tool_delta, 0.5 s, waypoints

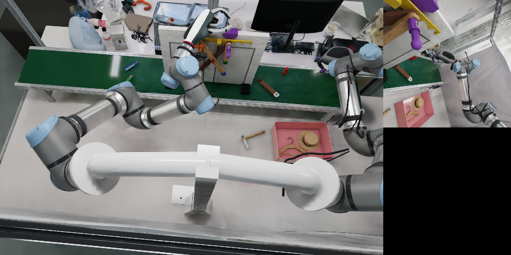R 782 1340 951, -20 97 -15, -45 5 89, 13, tips -36 114 196, -34 143 197, -24 122 123, -46 121 109, -64 115 91. L 165 886 874, 98 -18 6, -9 -16 98, 33, tips 40 106 197, 36 153 198, 26 121 119, 47 120 105, 66 113 87. Camera 1623, 0 92 40, 100 0 0

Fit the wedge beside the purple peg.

R644518446489464477487t500500500i500500500m500500500l500500500 L518387391499452427505t500501500
